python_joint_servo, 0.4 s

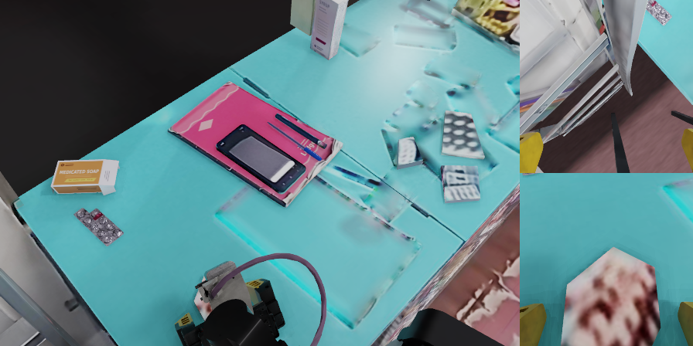R joints 49 119 48 35 20 13, 349 9 14, 75 36 -55, 43 -90 1, 90. L joints 12 78 97 -84 6 11, 273 351 307, 43 -1 -90, -1 -100 1, 94. Camera 68 -33 698, 61 -4 -79, -7 -100 0
right.servo_j([0.858, 2.072, 0.836, 0.609, 0.344, 0.229])
right.gripper.move(0.090)
left.servo_j([0.206, 1.356, 1.694, -1.472, 0.099, 0.189])
left.gripper.move(0.094)

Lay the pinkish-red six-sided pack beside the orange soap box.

right.servo_j([0.858, 2.071, 0.836, 0.609, 0.344, 0.230])
right.gripper.move(0.084)
